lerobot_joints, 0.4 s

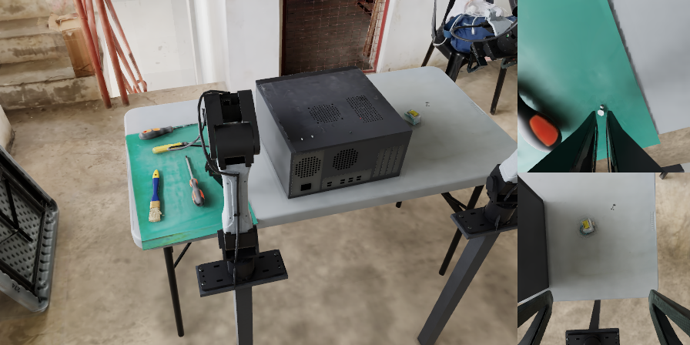R joints -13 78 98 -85 -5 -10, 275 -394 302, 44 -1 -90, -3 -100 -1, 98. L joints -4 93 55 -53 0 17, 258 326 41, -1 0 -100, -36 -93 0, 13. Camera -595 449 906, 70 -17 -69, -24 -97 0
{"right_j1.pos": -13.2, "right_j2.pos": 77.9, "right_j3.pos": 98.0, "right_j4.pos": -84.6, "right_j5.pos": -5.1, "right_j6.pos": -10.1, "right_grip.pos": 100, "left_j1.pos": -4.0, "left_j2.pos": 92.6, "left_j3.pos": 54.6, "left_j4.pos": -52.6, "left_j5.pos": 0.1, "left_j6.pos": 16.8, "left_grip.pos": 13}

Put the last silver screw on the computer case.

{"right_j1.pos": -13.2, "right_j2.pos": 77.9, "right_j3.pos": 98.0, "right_j4.pos": -84.6, "right_j5.pos": -5.1, "right_j6.pos": -10.1, "right_grip.pos": 100, "left_j1.pos": -3.7, "left_j2.pos": 93.8, "left_j3.pos": 52.4, "left_j4.pos": -49.4, "left_j5.pos": 0.1, "left_j6.pos": 12.1, "left_grip.pos": 12}
